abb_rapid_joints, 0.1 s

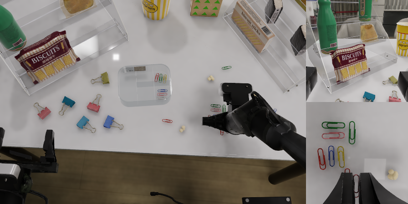R joints 25 91 -44 -12 32 39, 264 -187 35, 21 -1 -98, -1 -100 1, 4. L joints -3 3 0 -1 7 0, 180 289 178, 100 -1 -3, -1 -100 -6, 90. Camera 7 6 850, 36 1 -93, 4 -100 0
T_ROB_R: MoveAbsJ [24.5,91.3,-43.6,-11.7,31.5,39.0], vmax, fine, tool0;
T_ROB_R: g_MoveTo 3.7;
T_ROB_L: MoveAbsJ [-3.0,2.7,0.0,-0.9,7.1,0.3], vmax, fine, tool0;
T_ROB_L: g_MoveTo 89.6;

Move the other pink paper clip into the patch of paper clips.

T_ROB_R: MoveAbsJ [23.9,93.3,-41.9,-11.5,28.0,39.0], vmax, fine, tool0;
T_ROB_R: g_MoveTo 1.0;
